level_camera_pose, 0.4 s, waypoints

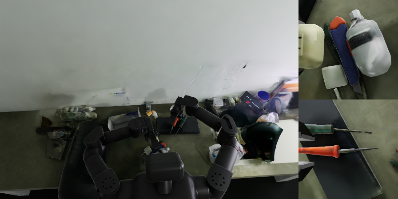R 175 1161 632, 4 100 7, -87 0 49, 37. L -4 1192 487, 12 99 5, -93 12 -33, 64. Camera 1290, -2 82 57, 100 2 0
R544790408504600507413500549037 L499798372512599505407512467064

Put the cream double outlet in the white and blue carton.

L490776374510599502406510468023
